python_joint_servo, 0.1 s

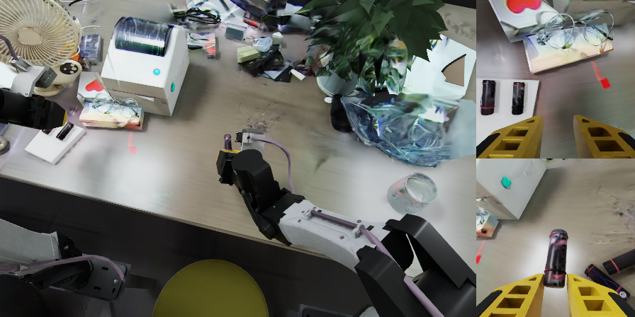R joints 50 103 46 25 14 33, 327 35 81, 71 49 -50, 33 -87 -37, 18. L joints 37 93 71 -57 27 38, 302 437 127, 41 -25 -88, -10 -97 24, 25. Camera 24 -7 698, 43 3 -90, 20 -98 7
right.servo_j([0.873, 1.799, 0.807, 0.444, 0.242, 0.583])
right.gripper.move(0.018)
left.servo_j([0.652, 1.616, 1.233, -1.002, 0.478, 0.655])
left.gripper.move(0.025)

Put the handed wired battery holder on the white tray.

right.servo_j([0.831, 1.735, 0.783, 0.485, 0.110, 0.679])
right.gripper.move(0.005)
left.servo_j([0.621, 1.538, 1.147, -1.012, 0.632, 0.543])
left.gripper.move(0.030)
